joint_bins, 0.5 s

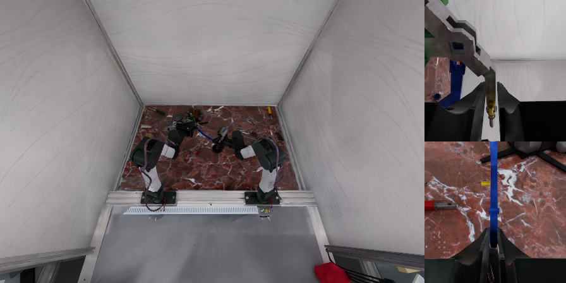R joints 27 108 39 53 -31 -11, 362 -23 71, 49 84 -24, 87 -50 4, 8. L joints -20 106 35 72 1 -92, 433 116 173, 94 -35 3, -1 4 100, 10. Camera -178 4 964, 51 -1 -86, 0 -100 1

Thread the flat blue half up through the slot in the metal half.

127 125 130 119 127 129 0 128 128 128 128 128 128 0
